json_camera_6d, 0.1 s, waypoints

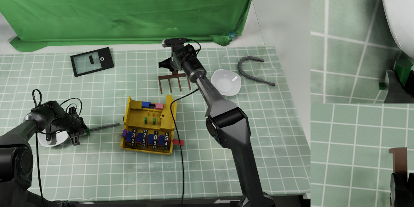R 80 -159 953, -7 -1 100, 99 -12 7, 15. L -282 108 886, 19 37 91, -23 -88 41, 16. Camera 860, 0 -44 -90
{"right": {"position": [0.080, -0.159, 0.953], "rotation": [-0.122, -0.992, -0.018, 0.990, -0.123, 0.069], "gripper": 0.015}, "left": {"position": [-0.282, 0.108, 0.886], "rotation": [-0.954, 0.290, 0.079, -0.234, -0.881, 0.412], "gripper": 0.016}}

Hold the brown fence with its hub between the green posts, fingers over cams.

{"right": {"position": [0.050, -0.135, 0.874], "rotation": [-0.063, -0.998, -0.015, 0.997, -0.063, 0.044], "gripper": 0.000}, "left": {"position": [-0.282, 0.108, 0.886], "rotation": [-0.953, 0.291, 0.079, -0.235, -0.880, 0.412], "gripper": 0.000}}
